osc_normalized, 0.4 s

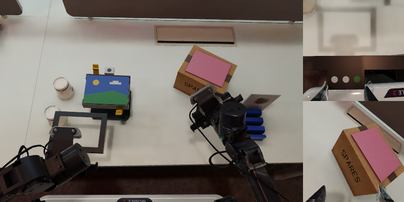R 334 -235 243, 84 12 -54, 41 -80 45, 57. L 161 172 203, 40 -4 -92, -6 -100 2, 40. Camera 8 -11 957, 41 -6 -91, -2 -100 6

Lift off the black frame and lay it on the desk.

[-0.148, 0.169, 0.034, 0.366, -0.111, 0.059, -0.32, -0.004, -0.015, -0.353, 0.012, -0.005, 0.009, 1.00]
